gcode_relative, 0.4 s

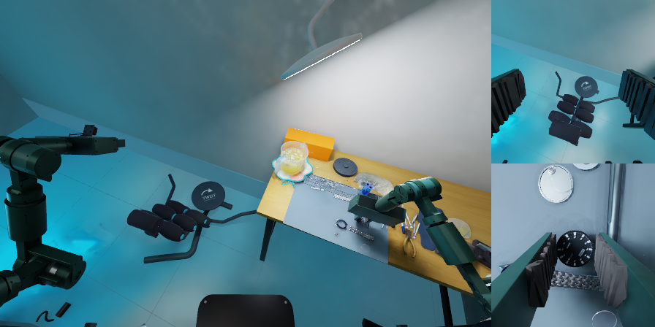R 436 -462 36, 21 -9 -97, -40 -92 0, 31. L 551 449 340, 74 -2 -67, -3 -100 0, 80. Base. Camera 59 1 830, 64 0 -77, 0 -100 0

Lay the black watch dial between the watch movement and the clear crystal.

T1 G91 G1 X-77.4 Y50.6 Z5.1 A0.5 B0.1 C0.4 S19.4
M100 (base) 0.0 0.0 0.1
